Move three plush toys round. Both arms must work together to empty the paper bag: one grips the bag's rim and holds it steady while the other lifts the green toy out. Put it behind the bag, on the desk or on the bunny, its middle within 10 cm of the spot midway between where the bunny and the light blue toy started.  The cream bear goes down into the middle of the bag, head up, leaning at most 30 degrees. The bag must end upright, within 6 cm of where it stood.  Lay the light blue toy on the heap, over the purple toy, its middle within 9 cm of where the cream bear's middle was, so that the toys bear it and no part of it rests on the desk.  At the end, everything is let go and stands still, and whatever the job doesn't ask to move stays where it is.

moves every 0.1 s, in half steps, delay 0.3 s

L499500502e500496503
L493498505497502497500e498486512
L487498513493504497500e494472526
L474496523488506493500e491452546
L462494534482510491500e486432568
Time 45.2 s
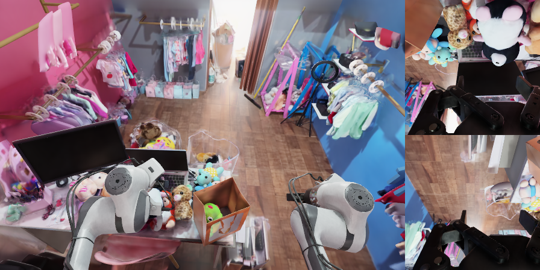C545 R604697352505589545400502508087e575650206 L452692365504586551400500507087e454652214

L448494545476512485500e483416594
L433498557471512485500e480402620
L416506566470514483500e478396644
L398516575467514484500e476398666
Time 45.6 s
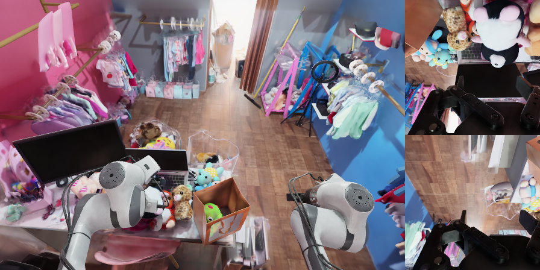C545 R604697352505589545400502508087e575650206 L448693367507588547400503509087e453648218

L382526579466512485500e477404687
L363536580464512487500e478414706
L346546579465510489500e479430720
L333554573465510492500e482448732
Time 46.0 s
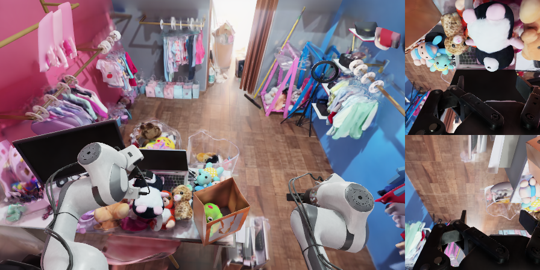C545 R604697352505589545400502508087e575650206 L435695374517592535402513513087e450636234

L322558564466510498500e484468739
L317558555465512502500e489490743
L316554546467514506500e491512740
L318550538466516511500e494534737
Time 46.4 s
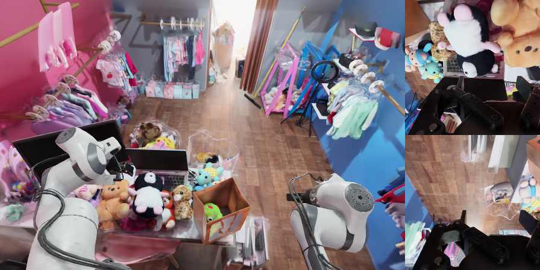C545 R604697352505589545400502508087e575650206 L412703382523595519403521513087e447627260

L324544530466518514500e494554727
L333534525466520516500e498570715
L349520524467524522500e504584701
L371508526466528524500e506594683
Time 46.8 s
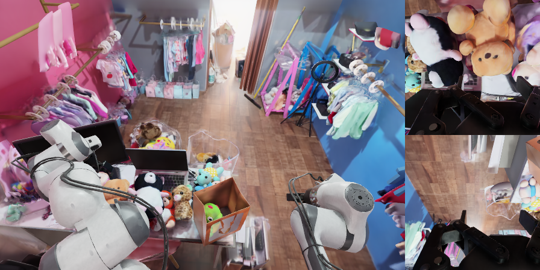C545 R604697352505589545400502508087e575650206 L386713385521598504403520515087e446627290

L394500530466530524500e507600663
L412496532467530522500e507602644
L430494533468530520500e506600623
L445494530471528517500e504592603
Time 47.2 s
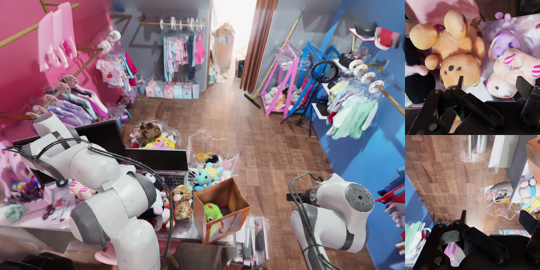C545 R604697352505589545400502508087e575650206 L364718386511599488403514521087e445636315

L460492527474524513500e500582582
L472492521480520509500e499566561
L482490516485516506500e497548542
L490490510490510502500e495530525
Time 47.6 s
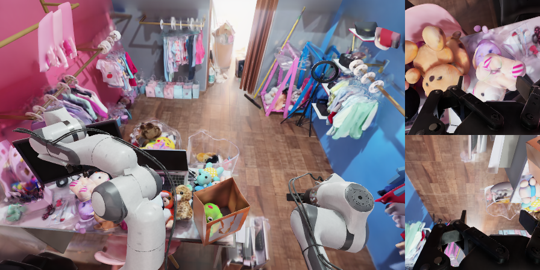C545 R604697352505589545400502508087e575650206 L353719391498596472406507533087e447648332

L496488505496506499500
L500488503
L502488501
L503488500
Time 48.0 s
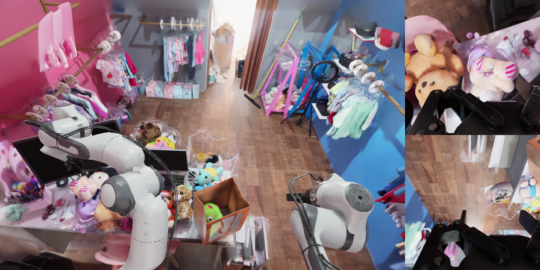C545 R604697352505589545400502508087e575650206 L350719392492594466408506538087e447654338

L502492501
L500496503
hold
hold
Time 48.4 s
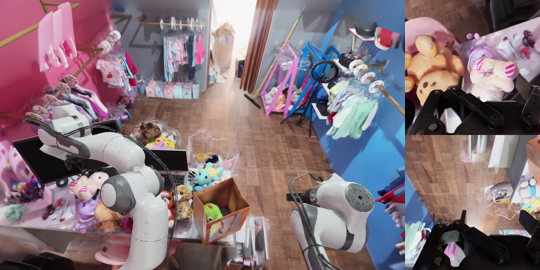C545 R604697352505589545400502508087e575650206 L351717392493594466408507539087e447655338

hold
hold
hold
hold
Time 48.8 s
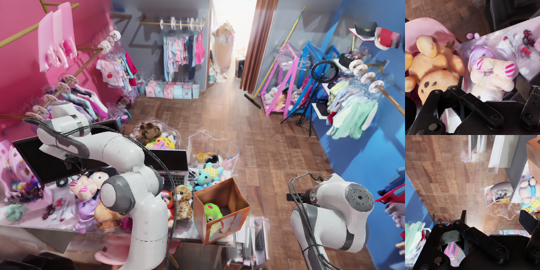C545 R604697352505589545400502508087e575650206 L351717392493594466408508539087e446655338

hold
L498520496500500500479
L495540491500500500479
L493568484500502500481
L488590480502502501491
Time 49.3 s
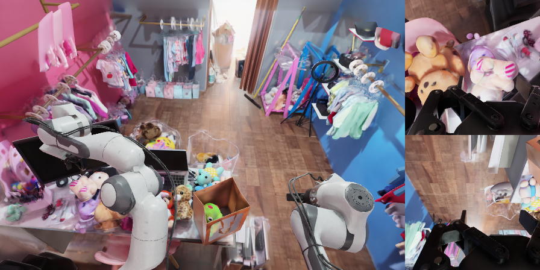C545 R604697352505589545400502508087e575650206 L351718392493594466408508539085e446656339

L489592478
L492594475
L495586475
L496578476505502504500
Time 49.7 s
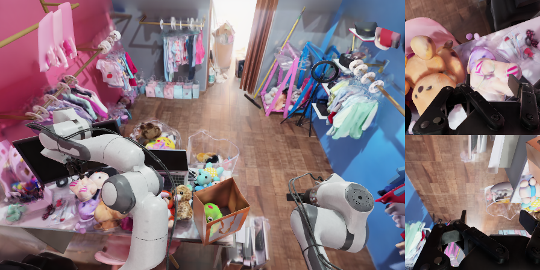C545 R604697352505589545400502508087e575650206 L349727390494593465408509539066e447657340

L499560482505502504500
L501550483505502504500
L503542484
L503538484
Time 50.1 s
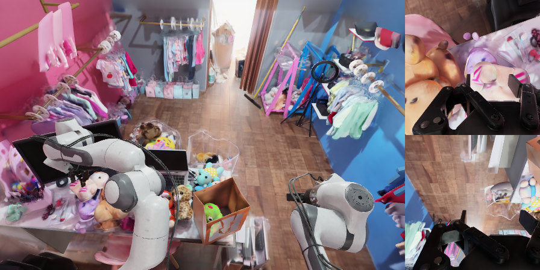C545 R604697352505589545400502508087e575650206 L347737388494593465408509539066e448659341

L501534486
L503532487
L502528488
L503528490
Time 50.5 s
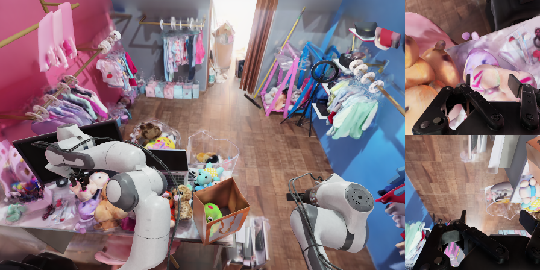C545 R604697352505589545400502508087e575650206 L347743386493593465408508539066e449659342

L503526490
L502524491
L503518493
L502514494
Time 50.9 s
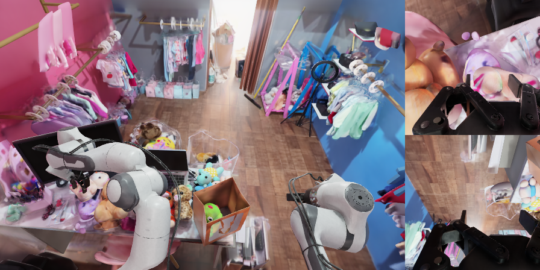C545 R604697352505589545400502508087e575650206 L347746385494593465408508539066e449659342

L501510496
L503508497
L503508497
L503508497
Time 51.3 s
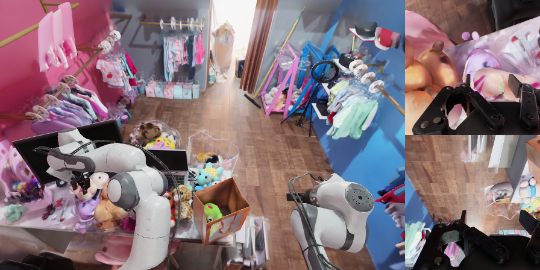C545 R604697352505589545400502508087e575650206 L347748384494593465408508539066e449660342

L504506495
L504502495
L505496497
L504492498
L504492498
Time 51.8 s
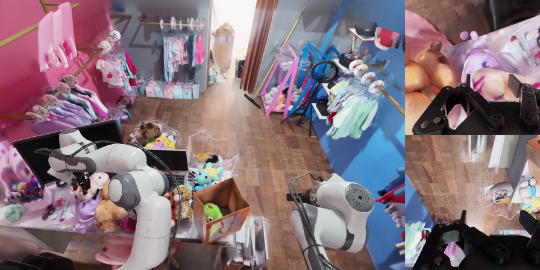C545 R604697352505589545400502508087e575650206 L346750384492594466408506540066e450659342

L501494498
hold
hold
hold
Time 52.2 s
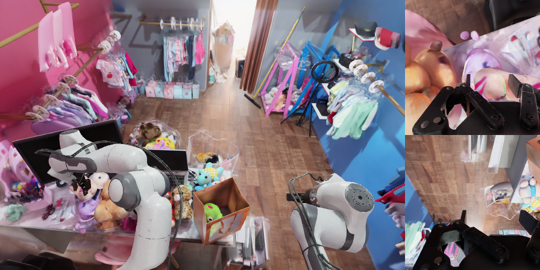C545 R604697352505589545400502508087e575650206 L347749384492594467408506540066e451659342

hold
hold
L499502502499500502460
L499502502499500502460
L499502502499500502460
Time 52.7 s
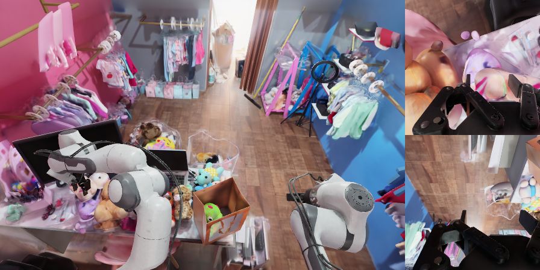C545 R604697352505589545400502508087e575650206 L347749383492594467408506540066e451658341

L499502502497500500460
L498502499497500500460
L498502499497500500460
L498502499497500500460
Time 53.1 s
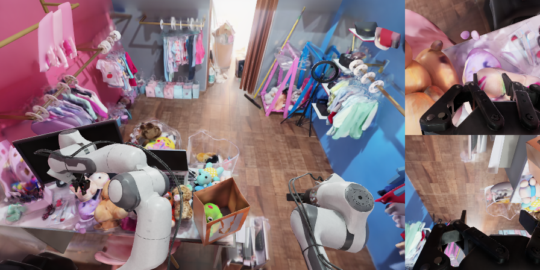C545 R604697352505589545400502508087e575650206 L347749384492594467408506540043e451658341

L498502499497500500460
hold
hold
hold
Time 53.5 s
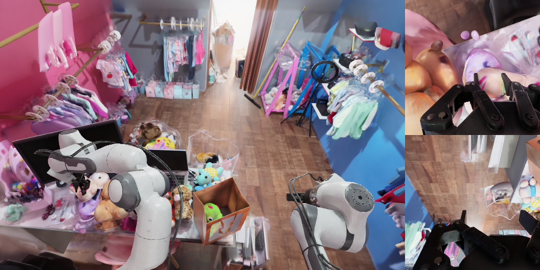C545 R604697352505589545400502508087e575650206 L347749384492594467409506540042e451658341

hold
L499484479
L501468460
L493458435509500495490
L490452417522500489490
L493458422527500489490
L486476437541502484490
L484496456552502480490
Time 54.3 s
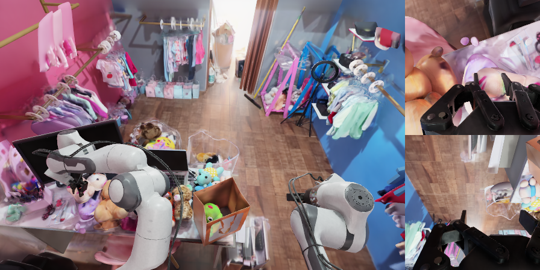C545 R604697352505589545400502508087e575650206 L344746377491593466409506540042e451656340

L477512468560502477490
L467516471564502475490
L463518475566502476490
L464514481566502479490
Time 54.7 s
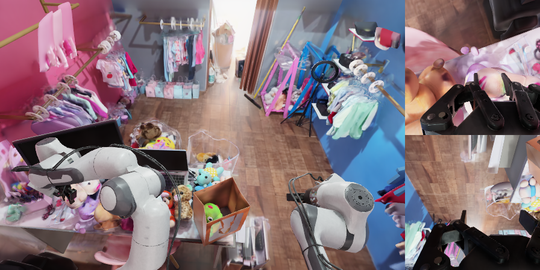C545 R604697352505589545400502508087e575650206 L340744369497598478409506541042e448649334

L466514488566500479490
L469516493565500480490
L471522497564500482490
L477528500562500481490
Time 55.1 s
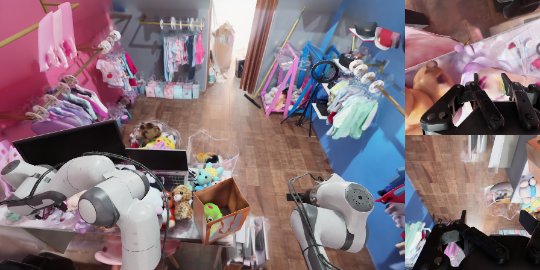C545 R604697352505589545400502508087e575650206 L333749362509599505410506543042e437646327

L480532502560500479490
L479538504560500479490
L472544506559500481490
L465548505556502481490
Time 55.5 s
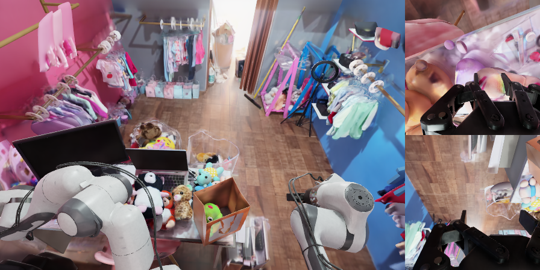C545 R604697352505589545400502508087e575650206 L328755360519592533411502545042e425647321

L459552506555502483490
L457552506555500483490
L455554505555500483490
L455554505555500483490
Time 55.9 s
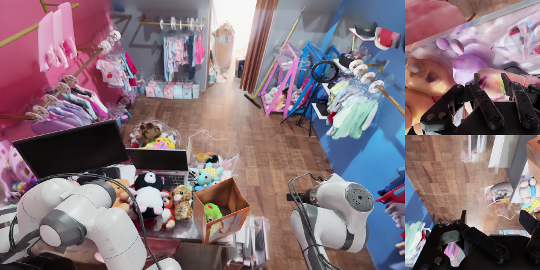C545 R604697352505589545400502508087e575650206 L327763359529576558411500546042e412653317

L455556502552500483490
L456554503548500485490
L462540503536500491490
L468534505525500495490
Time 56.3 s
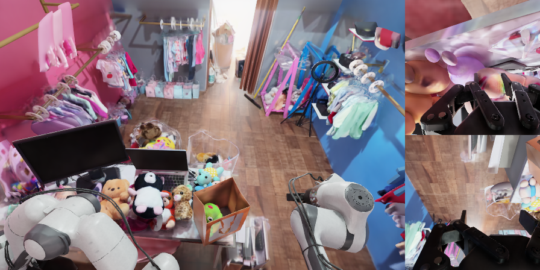C545 R604697352505589545400502508087e575650206 L323774359537552577411497545042e396668312

L475528508515500497490
L478520511510500500490
L482516509509500502490
L483514505507500501490
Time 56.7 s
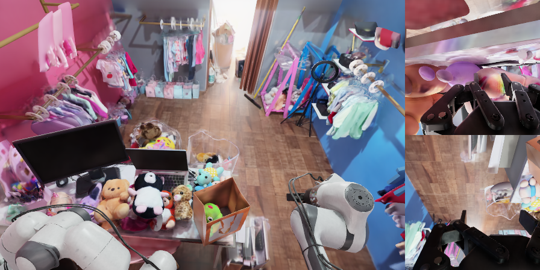C545 R604697352505589545400502508087e575650206 L321781358539540583411495545042e387679307

L484512500508498499490
L483512499508498499490
L484512497508496499490
L486512499508496499490
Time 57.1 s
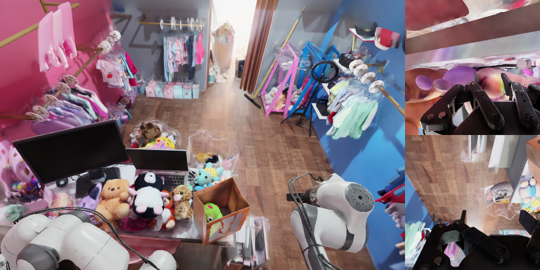C545 R604697352505589545400502508087e575650206 L320785359541538583411494546042e386684307

L486506499507496501490
L487500500507498501490
L487494500506498499490
L487492500
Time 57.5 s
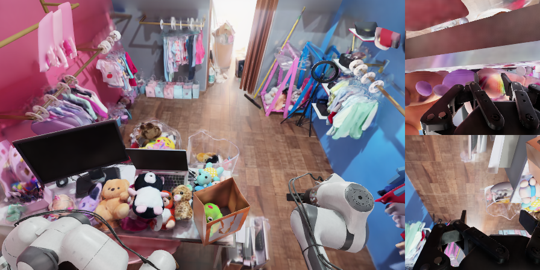C545 R604697352505589545400502508087e575650206 L320788359541537584411494546042e385687306

L487494500
L487494500
L490496500
L494496498
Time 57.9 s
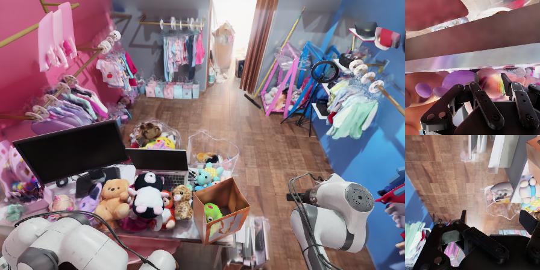C545 R604697352505589545400502508087e575650206 L319788359541536584411494546042e384688305

L496498499
hold
hold
hold
